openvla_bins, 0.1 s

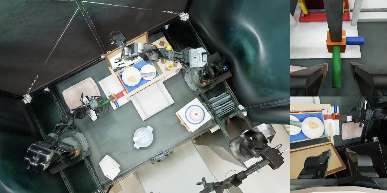R -124 -148 1103, -40 18 90, -82 37 -44, 34. L -269 46 1384, 61 -25 75, 49 86 -11, 35. Camera 1459, 0 -14 -99

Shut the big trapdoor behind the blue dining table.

129 121 126 125 125 127 139 128 128 128 128 128 128 146
